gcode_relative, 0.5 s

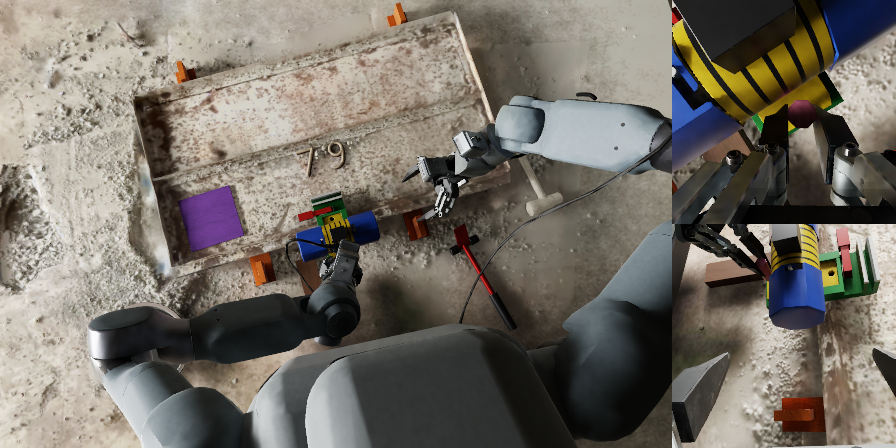R 333 -163 232, -18 63 -76, 98 7 -17, 95. L 256 -1 119, 40 -16 -90, -46 -89 -5, 16. Camera 140 43 1331, 16 -3 -99, -21 -98 0

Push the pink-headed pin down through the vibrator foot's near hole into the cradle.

T1 G91 G1 X0.0 Y0.0 Z0.0 A0.0 B0.0 C0.0 S95.3
T2 G91 G1 X1.2 Y0.0 Z-14.8 A0.0 B0.0 C0.0 S0.0
